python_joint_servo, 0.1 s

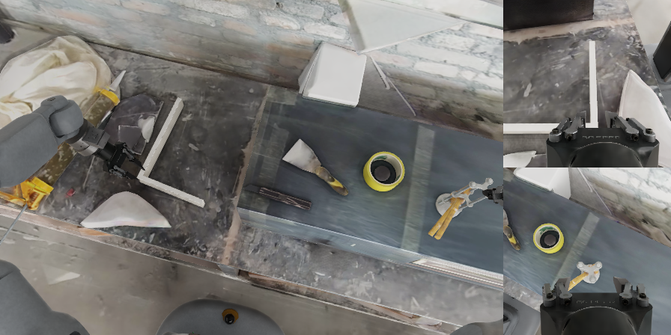R joints -90 -71 2 64 107 -26 -75, 505 -505 479, 28 13 -95, 42 -91 0, 69. L joints 132 38 -53 -75 -54 -21 59, 462 323 102, -9 -49 -87, -99 17 0, 31. Camera 177 -73 1327, 29 7 -95, 22 -97 0
right.servo_j([-1.577, -1.230, 0.032, 1.122, 1.876, -0.461, -1.313])
right.gripper.move(0.069)
left.servo_j([2.302, 0.655, -0.923, -1.309, -0.946, -0.362, 1.032])
left.gripper.move(0.031)

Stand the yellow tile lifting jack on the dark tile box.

finish()
